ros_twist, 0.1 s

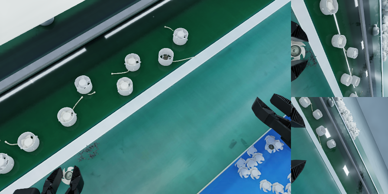R 413 -287 163, 87 36 -33, 23 -90 -36, 61. L 296 220 77, 83 -8 -55, -1 -99 14, 36. Camera 148 37 768, 45 -4 -89, -9 -100 0

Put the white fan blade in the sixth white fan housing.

right_twist: {linear: {x: 0.065, y: 0.162, z: 0.042}, angular: {x: 1.04, y: 0.14, z: 0.18}}
right_gripper: {position: 0.061}
left_twist: {linear: {x: 0.112, y: -0.120, z: 0.124}, angular: {x: -0.50, y: -0.54, z: -0.71}}
left_gripper: {position: 0.029}
